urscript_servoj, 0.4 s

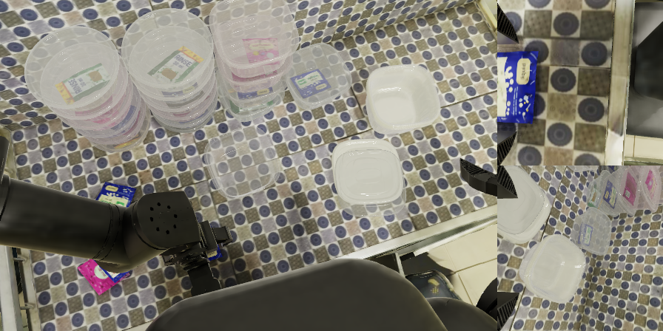R joints 37 -9 -57 -140 -3 43 73, 254 -450 206, 74 29 -61, 37 -93 1, 94. L joints 83 163 36 -121 -11 20 -42, 250 72 -2, 0 0 -100, -5 100 0, 90. Camera 138 -1 847, 29 -9 -95, -30 -95 0
servoj([0.6463, -0.1489, -1.0012, -2.4406, -0.0468, 0.7444, 1.2676]) # right
rq_move(0) # right
servoj([1.4484, 2.8365, 0.6290, -2.1060, -0.1997, 0.3497, -0.7282]) # left
rq_move(13) # left

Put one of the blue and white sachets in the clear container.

servoj([1.4484, 2.8404, 0.6290, -2.1045, -0.2036, 0.3472, -0.7282]) # left
rq_move(53) # left
